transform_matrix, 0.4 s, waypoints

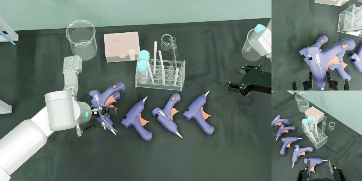R 501 -184 249, 51 56 -65, 74 -67 0, 44. L 470 171 94, 33 -27 -91, 10 -94 31, 32. Camera 68 78 1071, 44 -1 -90, -2 -100 0
right matrix: 0.435 0.739 0.515 0.501 0.479 -0.674 0.563 -0.184 0.763 0.001 -0.647 0.249; gripper: 0.044
left matrix: 0.939 0.098 0.330 0.470 0.193 -0.944 -0.268 0.171 0.286 0.315 -0.905 0.094; gripper: 0.032

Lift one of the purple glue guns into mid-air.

right matrix: 0.433 0.738 0.517 0.501 0.478 -0.675 0.562 -0.184 0.764 0.004 -0.645 0.250
left matrix: 0.854 -0.319 0.411 0.452 -0.081 -0.862 -0.500 0.110 0.513 0.394 -0.762 0.115; gripper: 0.000
